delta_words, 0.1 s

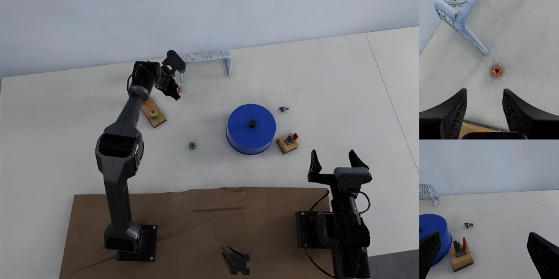R 341 779 221, 1 27 96, 100 1 -1, 100. L -159 907 529, 9 92 37, 65 22 -72, 43. Camera 991, -1 95 33, 100 1 0

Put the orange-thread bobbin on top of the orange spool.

R right 0 L right 14 down 7 away 9 tipaway 1 ccw 9 tipright 10 close 1
